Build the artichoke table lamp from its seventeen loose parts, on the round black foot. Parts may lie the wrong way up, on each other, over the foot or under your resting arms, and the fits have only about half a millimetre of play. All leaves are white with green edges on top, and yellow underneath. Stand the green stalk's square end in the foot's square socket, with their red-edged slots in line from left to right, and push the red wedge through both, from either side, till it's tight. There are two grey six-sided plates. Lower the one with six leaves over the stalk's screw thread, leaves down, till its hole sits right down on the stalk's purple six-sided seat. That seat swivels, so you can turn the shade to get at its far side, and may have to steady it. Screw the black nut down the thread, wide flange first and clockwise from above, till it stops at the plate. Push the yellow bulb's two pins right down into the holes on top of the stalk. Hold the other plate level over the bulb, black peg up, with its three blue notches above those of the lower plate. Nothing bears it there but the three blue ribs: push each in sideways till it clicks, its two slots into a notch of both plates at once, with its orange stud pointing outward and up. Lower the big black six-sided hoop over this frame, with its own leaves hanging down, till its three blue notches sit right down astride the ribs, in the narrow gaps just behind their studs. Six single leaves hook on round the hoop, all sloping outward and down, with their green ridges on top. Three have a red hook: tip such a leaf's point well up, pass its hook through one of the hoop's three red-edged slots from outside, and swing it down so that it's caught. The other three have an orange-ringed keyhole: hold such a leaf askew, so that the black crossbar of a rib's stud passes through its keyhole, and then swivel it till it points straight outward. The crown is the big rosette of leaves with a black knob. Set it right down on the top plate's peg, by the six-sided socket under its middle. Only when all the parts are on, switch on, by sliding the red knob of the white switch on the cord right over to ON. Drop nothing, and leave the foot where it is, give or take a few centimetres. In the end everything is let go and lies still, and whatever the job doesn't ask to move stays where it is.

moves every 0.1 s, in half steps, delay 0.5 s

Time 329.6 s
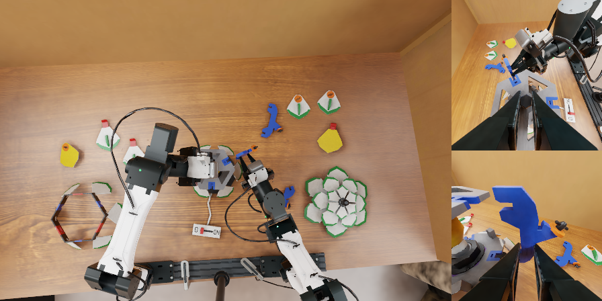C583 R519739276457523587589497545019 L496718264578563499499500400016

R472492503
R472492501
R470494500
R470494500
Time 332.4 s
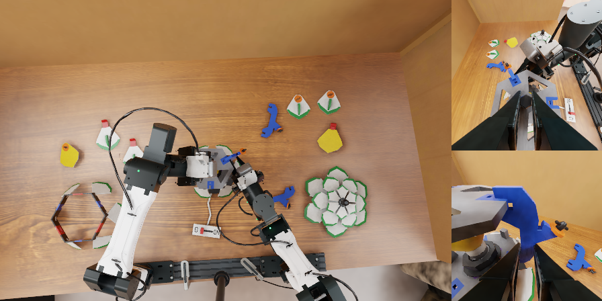C583 R511739274453523585587498549019 L495718264578563501501500400016

R428492464496464505490 L511494498501506496490
R440492471496470505490 L511496498
R449492476499476504490 L509496499501504496490
R454492480499478504490 L507496498
R456492480499480504490 L507498498499502497490
R462492482499482504490 L507498498
R467492486499486504490 L504498499
R472492488499488504490 L504500499
R477492492499492502490 L503500499498502499490
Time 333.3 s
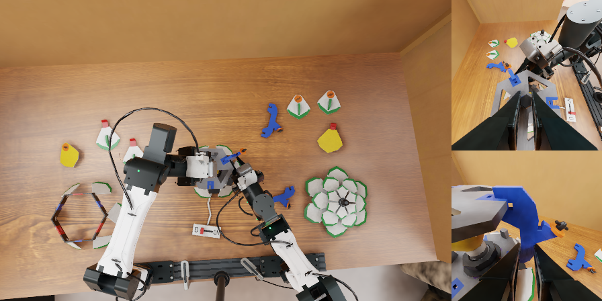C583 R511739273453523585587498549019 L495718264578563500500501400016

R481492493499494502490
R479492493499494502490
R479492493499492502490
R479492493499492504490
R479492495499492504490
R479492495499492502490
R479492495499492502490
R479494495499492502490
R479494495499492502490
R479494495499492502490
R479494495499492502490
R479494495499492502490
R479494495499492502490
R479492495499492502490
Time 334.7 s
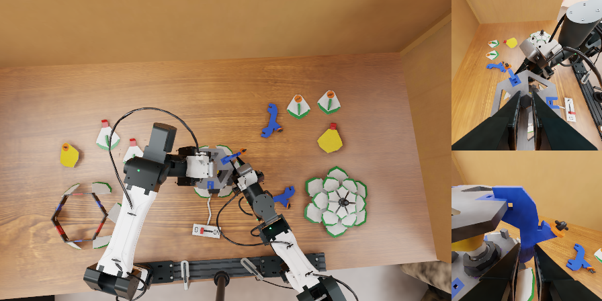C583 R511739273453523585587498549019 L495717264578563500500501400016

R480492495499492502490
R480490495501492503490
R480490495501492503490
R489480500501494503490
R498468506501494503490
R498468506503494503490
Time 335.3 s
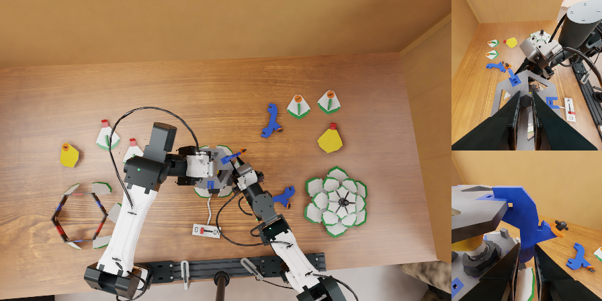C583 R511739273454524585588498548019 L495718264578563500500500400016

R495470507505494504490
R476472496506484506490 L504498499
R458472486506474508490 L507496498501502498490
R452476485504474508490 L507496498
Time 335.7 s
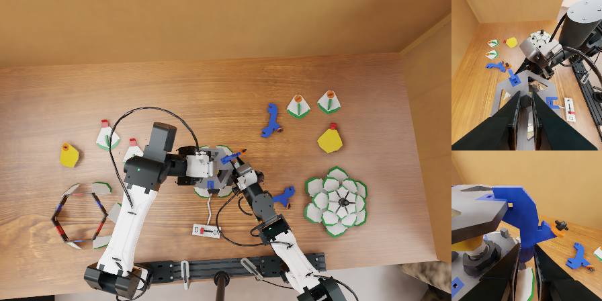C583 R511739273454526585588498548019 L495718264577563500500500400016

R447478488504472508490 L507496498
R444484485504470508490 L509496499
R441492480504466508490 L509496499501502496490
R440494473504464508490 L509496499
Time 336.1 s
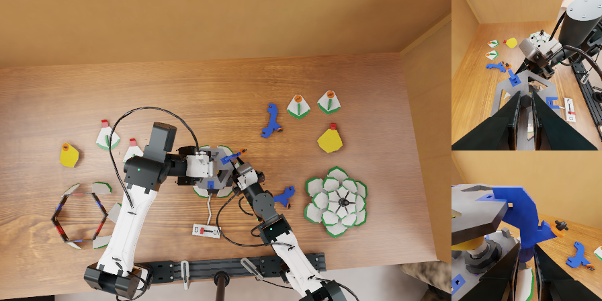C583 R511739273453527584587499549019 L495718264578563500500500400016

R438496464502462507490 L511496498
R437492457499460508490 L512494496500504494490
R434488454499458508490 L513494494500504494490
R427482455499454508490 L515494494500504494490
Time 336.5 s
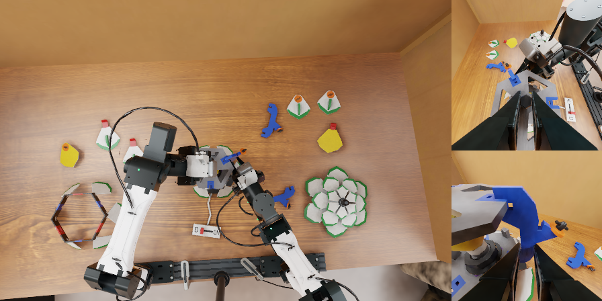C583 R511739274453526584587499549019 L495717265577563500500501400016

R420476455499452508490 L515494494500504494490
R414478455499450508490 L515494494502504494490
R407480457500448511490 L517492495503504492490
R408486455500448511490 L517492495500504494490
R410494454500448511490 L515492493500504494490
R412496448500448511490 L515492493501506492490
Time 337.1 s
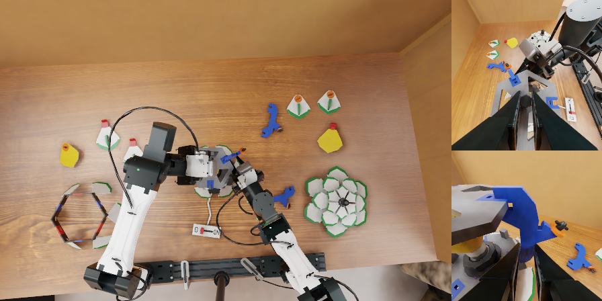C583 R511739274453526584587499549019 L495717265577563500500501400016

R416498443499448508490 L517492493501506492490
R415492445499448508490 L518492491501506492490
R415488447499448508490 L518492491501506492490
R415488447499448508490 L518492491501506492490
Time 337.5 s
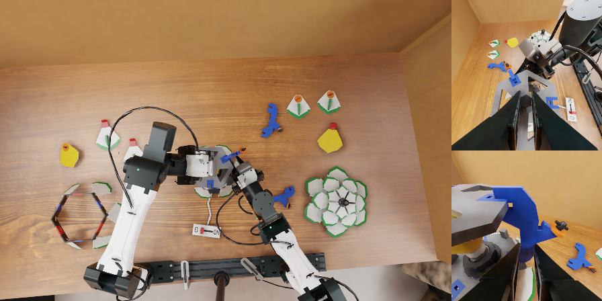C583 R511739274453526584587499549019 L495717265577563501500501400016

R415486447499448508490 L518492491501506492490
R415486447499448508490 L518492491500506494490
R415486447499448510490 L518492491500506494490
R429486454499456508490 L515494493500504494490
R441486463502464507490 L511496491499504496490
R450484468502468507490 L511498493
R450486468502468507490 L511498493
R457486472502472505490 L509498493499502497490
R462486474502476505490 L507500492
R467486478502478505490 L506500494
R472484482502482505490 L506502494
R478484484503484503490 L505502493498500499490
R483484488503486503490 L505504493
R484484490503488503490 L502504494
R482486490505488504490 L502504494
R482484490505488504490 L502504494
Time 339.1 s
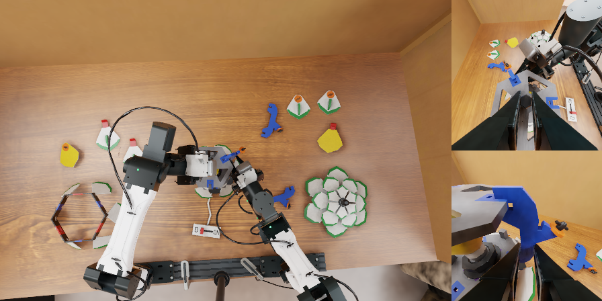C583 R510739274452525584587499549019 L495717265577563501500501400016

R482486490505488504490 L502504494
R482486490505488504490 L502504494
R482486490505488504490 L502504494
R482486490505488504490 L502504494
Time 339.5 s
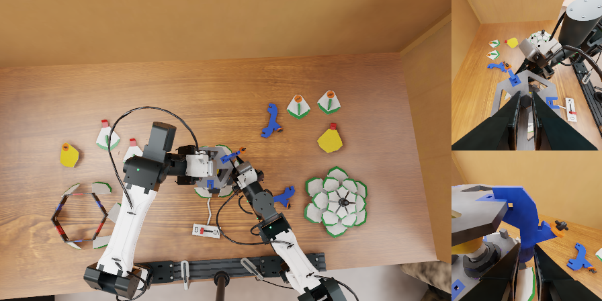C583 R511739274453526584587499549019 L495717265578563501500501400016

R482486490505488504490 L502504494
R482486490505488504490 L502504494
R482486490505486504490 L502504494
R482486490505486504490 L502504494
R491474497506488502490 L502504494
R499464502506488502490 L500504494
R499462502506488502490 L500504494
R494460504509490503490 L498502495
R470462494511480506490 L499498497500500500490
R450464480510468508490 L503496497
R443466480510466508490 L503496497501502498490
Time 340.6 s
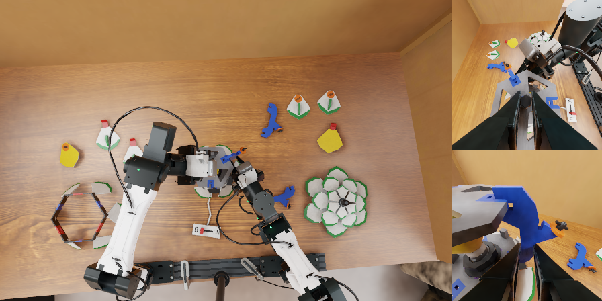C583 R511739274452527583587500550019 L495718265578563500500501400016

R437468480508464507490 L503496497
R432474476508462507490 L505496498
R429480473507458509490 L505494498
R428482464507456509490 L508494496
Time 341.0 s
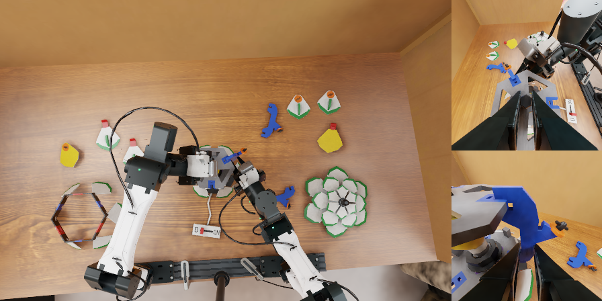C583 R512739273451528582586500551019 L496718265578562500499501400016

R427484455506454508490 L510494495503504497490
R422480450506452508490 L510492495503504497490
R420476445506448508490 L511492493503506497490
R412470444506446508490 L513492494503506497490
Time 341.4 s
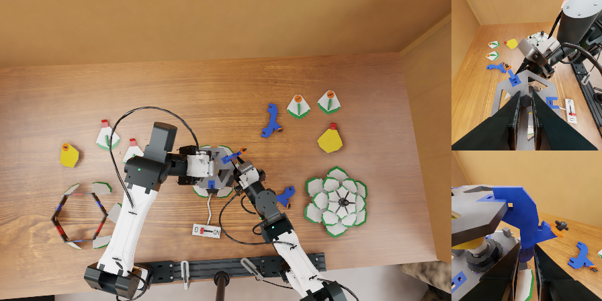C583 R511739274450527582586501552019 L495718265578562500500501400016

R405464446505444510490 L513492494503506497490
R398466446505440510490 L515490494504506495490
R390468445505438510490 L515490494504506495490
R393474444505438510490 L515490494502506494490
R393480442505438510490 L515490493502506494490
R397484437505438510490 L515490493502506494490
R401486432503438510490 L516490491502506494490
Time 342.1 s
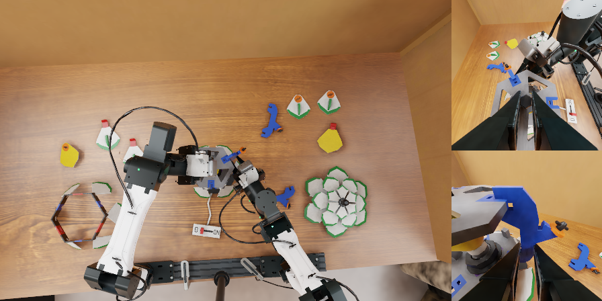C583 R511739274450527582585501552019 L495718265578562500500501400016

R399480431503438510490 L518490491502506494490
R398474433503438510490 L516490491502506494490
R398474433503438510490 L517490489502508494490
R398474433503438510490 L517490489502508494490
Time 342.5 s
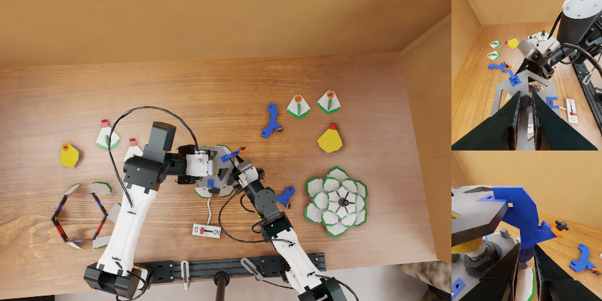C583 R511739275449526582585501552019 L495718266578562501501501400016

R398474433503438510490 L518490489502506494490
R398474433503438510490 L518490491502506494490
R418474444504448508490 L514492490499506496490
R432474453504456506490 L510494491501504498490
R442472461506462506490 L510496491
R450472468507466505490 L507498492498504499490
R455474472507470505490 L505498491
R460472475507474505490 L505498493500502500490
R465472479507476505490 L503500492
R471472481509480503490 L503500492499502502490
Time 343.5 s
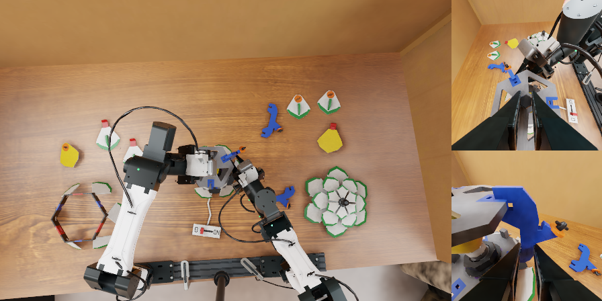C583 R511739274449526582585501552019 L495718265578562501500501400016

R476472485509482503490 L501500492
R479474488509484503490 L500502494
R482474490509486503490 L500502494499500504490
R481474489509486503490 L500502494
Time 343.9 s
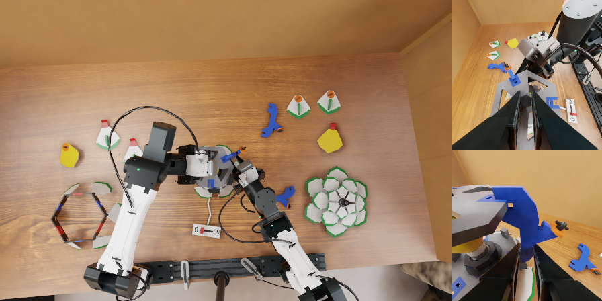C583 R511739274450527582585501552019 L495718265578562501500501400016

R481474489509486503490 L500502494
R482474490509486503490 L500502494
R481474489509486503490 L500502494
R481474489509486503490 L500502494
R482474490509486503490 L500502494
R481474489509486503490 L500502494
R481474489509486503490 L500502494
R492486497504494501490 L500502494
R505500504500500500490 L500502494
R512498508 L500502494
R520498515 L500502494
R541496529 L499500496
R556494539 L498500495
R553494537 L497500497
R551494541503506499490 L492500499
R545498535 L482502511501494503490
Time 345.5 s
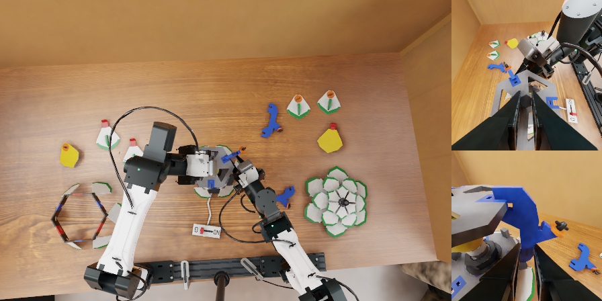C583 R511739274448527581585501553019 L495718265578562501500501400016

R548502534501504496490 L476504515502492505490
R527502520 L475506517502492507490
R508504507 L473508518504492508490
R499506502 L473508518503490510490
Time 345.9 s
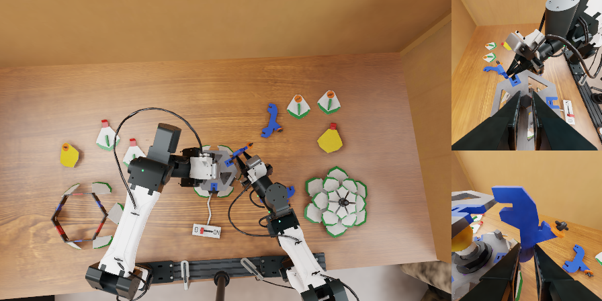C583 R516738278447526581584502554019 L498717262579561497496499400016

R501506503 L472508520503490510490
R498506499501506498490 L472508520503490510490
R500506500501508498490 L472510520503490510490
R503506499501508498490 L472508520503490510490
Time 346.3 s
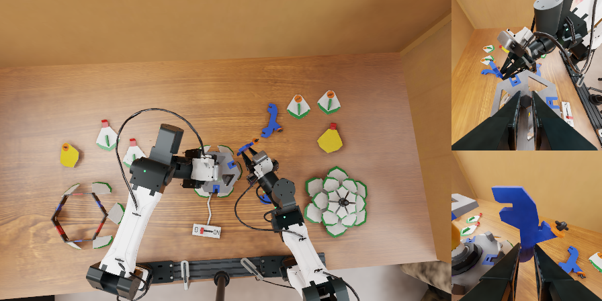C583 R520737280447525581584501555019 L499717261580560495495499400016

R508506501501510498490 L472508520503490510490
R516506503501510498490 L472508520503490510490
R518506504500510500490 L472508520503490510490
R518506504500510500490 L472508520503490510490
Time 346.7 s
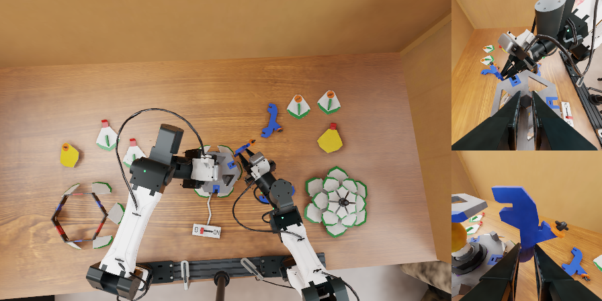C583 R517737279445525580582501557019 L499717261580560495495499400016

R518506504500510500490 L474508521506492508490
R518508504498510499490 L479506518504492508490
R518508504498508499490 L488504511504496506490
R518506504498508499490 L491502507
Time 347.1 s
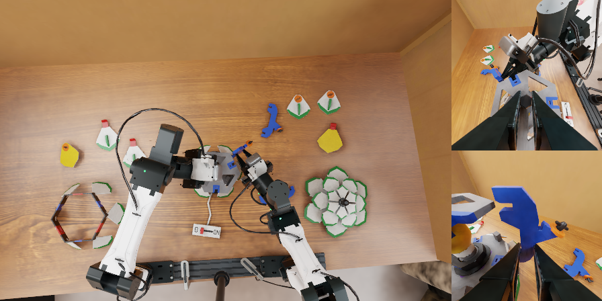C583 R516737279445525580582500557019 L499717261580560495495498400016

R516506503498508499490 L492502506
R518506504500508500490 L494502506
R516506503500508500490 L494500506
R516506503500508500490 L494500506
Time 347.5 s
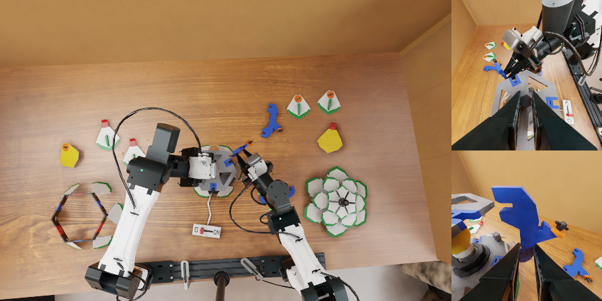C583 R516737279445525580583500556019 L497718263579562497498499400016

R516506503500508500490 L494500506
R516506503498508499490 L494500506
R518508504498508499490 L494500506
R518506504500508500490 L494500504
R516506503500508500490 L494498504
R516506503498508499490 L497498503
R518506504498508499490
R518506504500508500490
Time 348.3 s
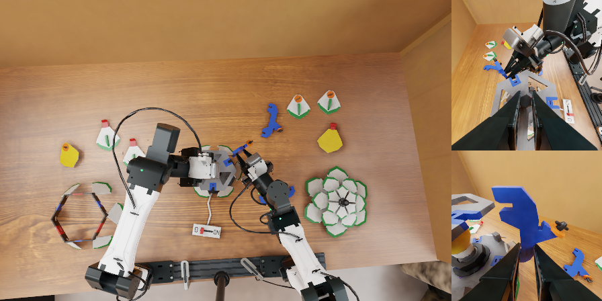C583 R516737279446525580583500556019 L497718263578562498498499400016

R516506503500508500490
R516506503500508500490
R516506503500508500490
R518506504498508499490
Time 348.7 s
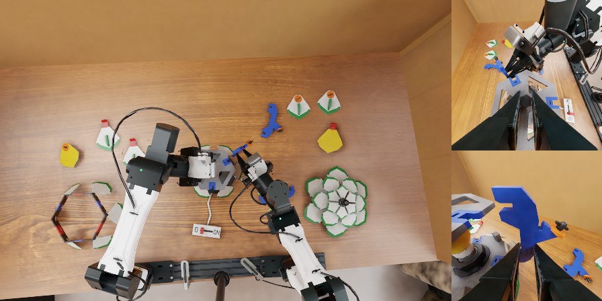C583 R516737279446525580583500556019 L496718264578563499499500400016

R518508504498508499490
R516506503500508500490
R516506503500508500490
R518506504498508499490
R516508503498508499490
R516506503500508500490
R518506504500508500490
R516506503498508499490
R516506503498508499490
R516506503500508500490
R518506504500508500490
R518506504500508500490
R516506503500508500490
R516506503498508499490
R518508504498508499490
R516506503500508500490
R516506503500508500490
R518506504498508499490
R518508504498508499490
R516506503500508500490
R516506503500508500490
R518506504500508500490
R518506504498508499490
R516508503498508499490
R516506503500508500490
R518506504500508500490
R516506503498508499490
R516506503498508499490
R516506503500508500490
R518506504500508500490
R518506504500508500490
R516504503500508500490
R516502503502508501490
R515504501502510501490
R512508496502512501490
R513514492502516501490
R517518489500518500490
R518516489500520500490
R520514490502520501490
R522512491502520501490
R524514491502520501490
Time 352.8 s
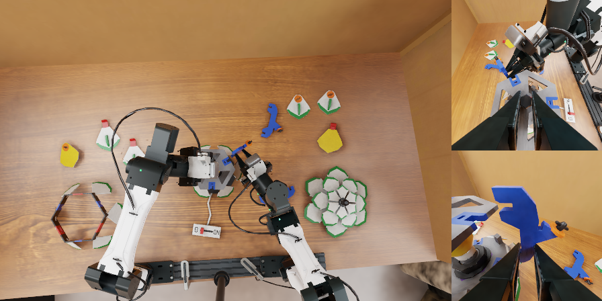C583 R515736278446523581583499556019 L496718264578563499499500400016

R525512496499518502490
R524510498499516502490
R523508500497514501490
R522508499498512499490
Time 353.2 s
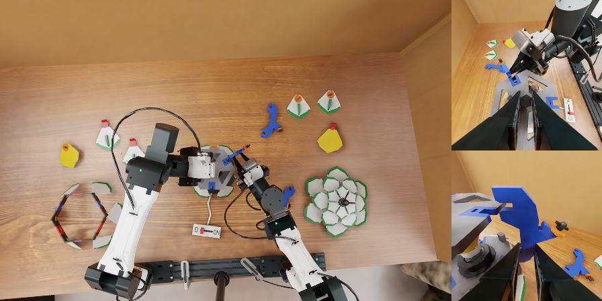C583 R514737276448522583585498553019 L496718264578563499499500400016

R518506502500508500490
R515506505498508499490
R515508505498508499490
R515506505498508499490
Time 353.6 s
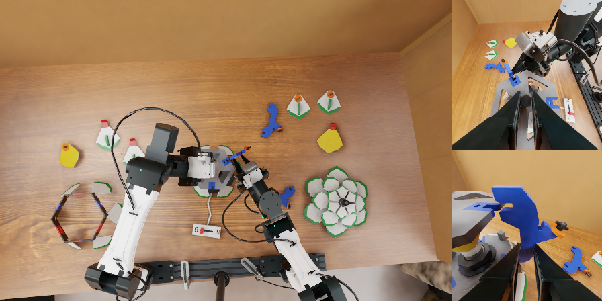C583 R514738275452521585587498550019 L496718264578563499499500400016

R515506505498508499490
R515506505498508499490
R515504505500508500490
R515504505500508500490
R515504505500506500490
R513504505500506500490
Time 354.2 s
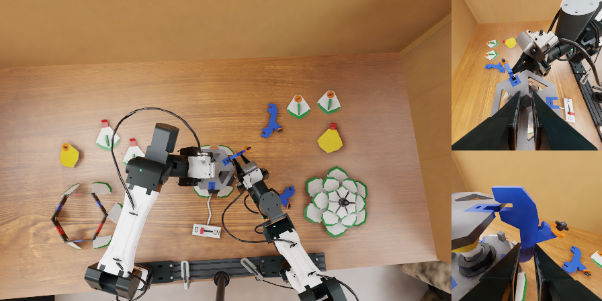C583 R514737275452521585587498550019 L496718264578563499499500400016

R513504505500506500490
R513504505500506500490
R513504505500506500490
R513504505500506500490
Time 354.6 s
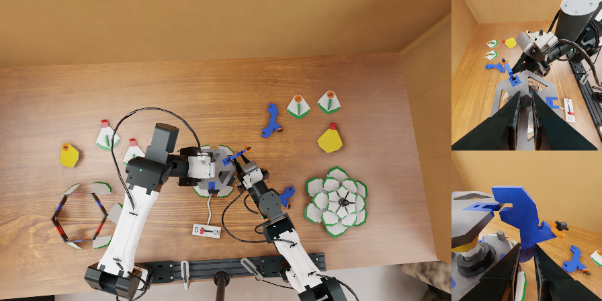C583 R514738275452521585587498549019 L496718264578563499499500400016

R513504505
R511506504
R508508501
R506508500
R506508500
R506508500
R506508500
R506508500
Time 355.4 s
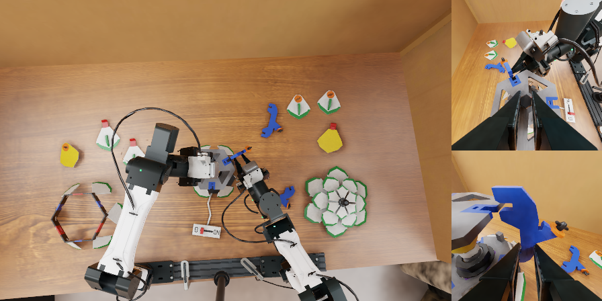C583 R515737275453520586588497548019 L496718264578563499499500400016

R506508500
R506508500
R506508500
R504508499
R504508499
R504508499
R510508501496502499490
R515510505497504497490
R513508505
R508510501497500497490
R504512499495498496490
R505514498495496496490
R501514496495494496490
R499510497497494497490
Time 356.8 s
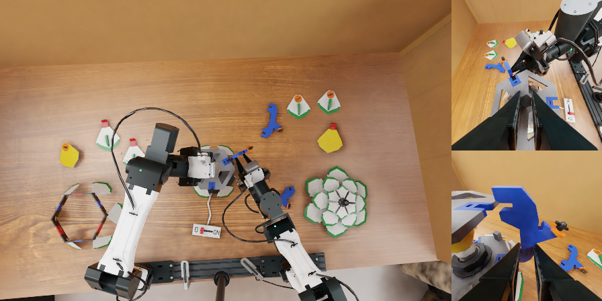C583 R516738276454521587588497547019 L496718264578563499499500400016

R497508497499494497490
R497506497499494497490
R499506497
R495502496
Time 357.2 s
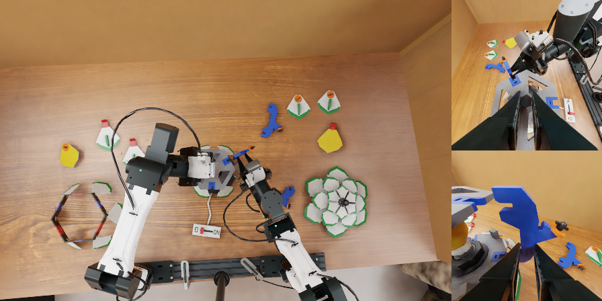C583 R517739276456523587589498546019 L496718264578563499499500400016

R491498495502496501490
R491498497
R492498497
R495506496
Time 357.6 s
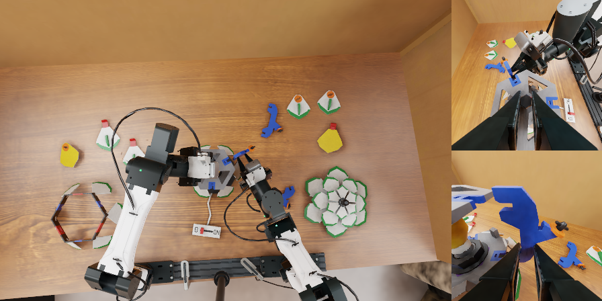C583 R517739276455524586588498547019 L496718264578563499499500400016

R495506496
R493506495
R493506495
R493506495
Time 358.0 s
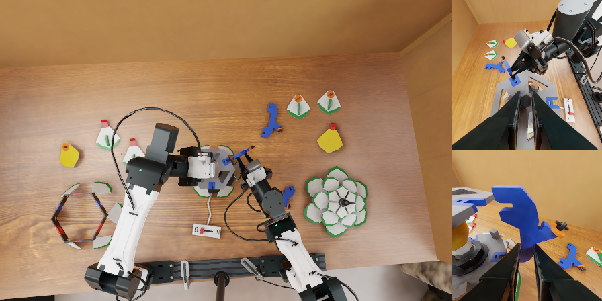C583 R517738276454522586588498547019 L496718264578563499499500400016

R493506495
R493506495
R493506495
R495506496
R495506496
R495504496
R495504496
R496504499
R496504499
R494504498
R494504498
R496504499
R496504499
R494504498
R494504498
R494504498
R496504499
R496504499
R487504494
R480504491
R478504490498496499490
R484504492
R487504494
R489504494
R492504497
R494504498
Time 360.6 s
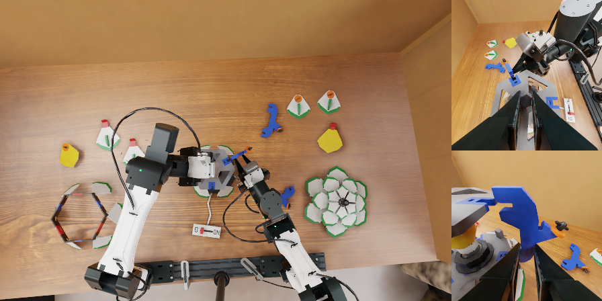C583 R514739275452522585587498550019 L496718264578563499499500400016

R494504498
R492504497497502501490
R491504495
R489504494
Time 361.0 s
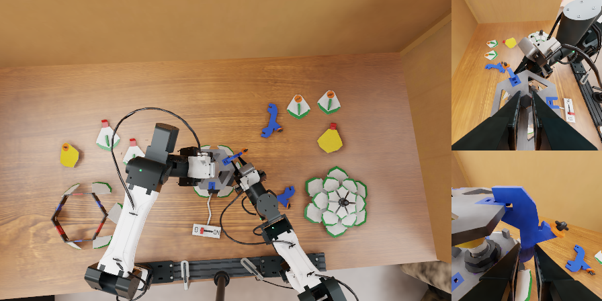C583 R512739273451522584586498551019 L496718264578563499499500400016

R487504494
R484504490
R486504491
R486504493497494501490
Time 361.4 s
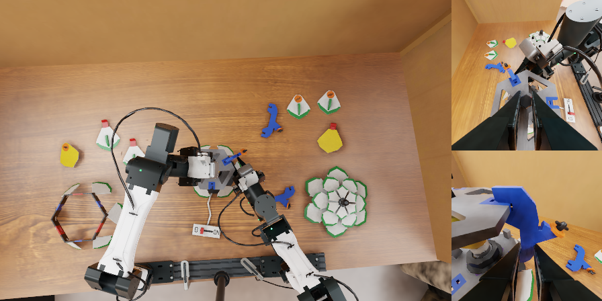C583 R511739273452522585587497549019 L496718264578563499499500400016

R472500484495484502490 L503498499
R456494474495476502490 L505498498501502498490
R454496475495474502490 L504496499
R448498478497474503490 L505496498
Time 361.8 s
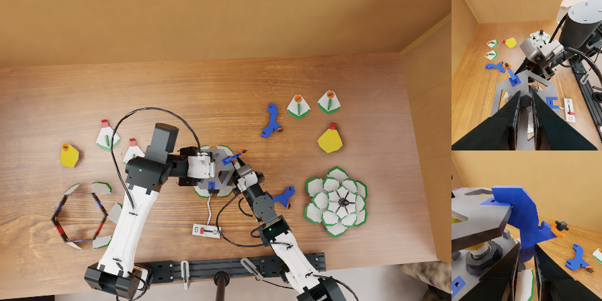C583 R511739273454522586588497548019 L496718264577563499499500400016

R447506475497472503490 L507496498
R449514476497474503490 L507498498
R458516475496476501490 L507496498501502496490
R458518468496474501490 L508496496
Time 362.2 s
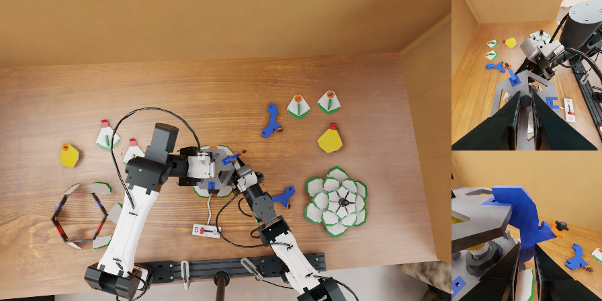C583 R511738273454522586588497548019 L496718264578563499499500400016

R457512464494472500490 L510496497
R454508461494470500490 L510496495499504496490
R448502461494468500490 L510496495499504496490
R444496461494466500490 L510494497500504494490
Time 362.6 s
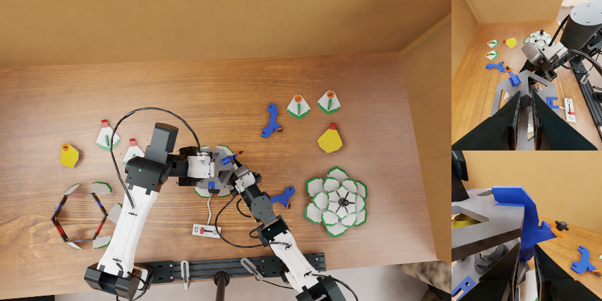C583 R508738272450521584586498551019 L495718264577563500499500400016

R438498464496464501490 L511494498500504494490
R434500464496462501490 L512494496500504494490
R434506464497464501490 L512494496500504494490
R434514464497464501490 L511494498500504494490
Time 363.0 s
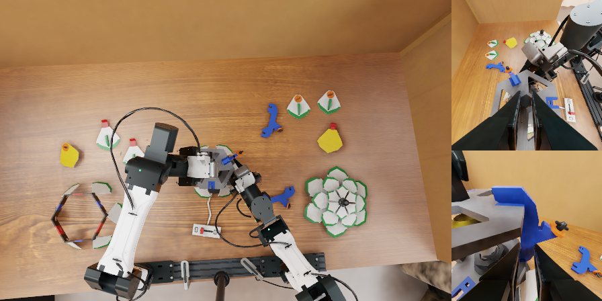C583 R508738272450521584586499551019 L496718264577563500499500400016

R438516459496464501490 L511494498500504494490
R442518454494464500490 L512496496500504494490
R441514456494464500490 L512496496500504494490
R441508456494464500490 L512496496500504494490
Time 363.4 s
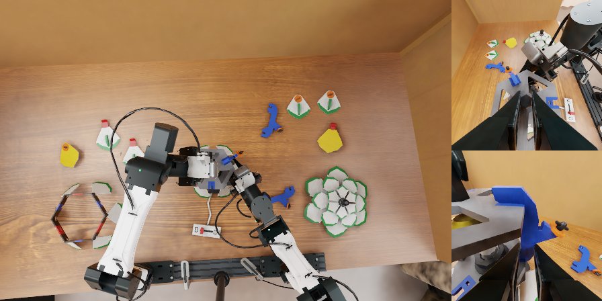C583 R508738272450522584586499551019 L495718264577563500499500400016

R441508456494464500490 L512496496500504494490
R441508456494464500490 L512496496500504494490
R440506458494464500490 L512496496500504494490
R440508458494464500490 L512496496500504494490
